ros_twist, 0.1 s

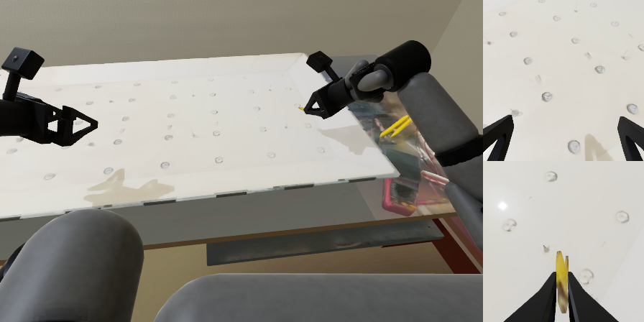R 598 -118 187, 50 45 -74, 67 -74 0, 10. L 456 395 258, 76 -31 -57, -38 -92 0, 89. Base. Camera 63 60 544, 70 0 -72, 0 -100 0

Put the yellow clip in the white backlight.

right_twist: {linear: {x: 0.098, y: 0.192, z: -0.064}, angular: {x: -0.06, y: -0.05, z: 0.28}}
right_gripper: {position: 0.000}
left_twist: {linear: {x: 0.000, y: 0.000, z: 0.000}, angular: {x: 0.00, y: 0.00, z: 0.00}}
left_gripper: {position: 0.089}
cmd_vel: {linear: {x: 0.000, y: 0.000}, angular: {z: 0.00}}
